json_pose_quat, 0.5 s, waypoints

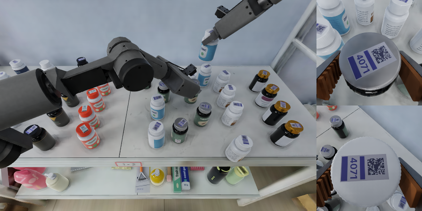R 661 -163 236, 43 49 -76, 75 -66 0, 50. L 580 -117 107, 38 -67 -64, -87 -50 1, 48. Base. Head 0 49. Camera 185 1 453, 66 0 -75, 1 -100 0
{"right": {"position": [0.661, -0.163, 0.236], "rotation": [0.143, -0.857, -0.385, -0.312], "gripper": 0.050}, "left": {"position": [0.580, -0.117, 0.107], "rotation": [0.214, 0.785, -0.453, 0.365], "gripper": 0.048}, "base": [0.000, 0.000, 0.000], "head": [0.000, 0.852]}

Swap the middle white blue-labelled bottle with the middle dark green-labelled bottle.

{"right": {"position": [0.662, -0.165, 0.237], "rotation": [0.137, -0.859, -0.382, -0.311], "gripper": 0.037}, "left": {"position": [0.580, -0.125, 0.079], "rotation": [0.213, 0.787, -0.449, 0.366], "gripper": 0.037}, "base": [0.000, 0.000, -0.001], "head": [0.000, 0.847]}
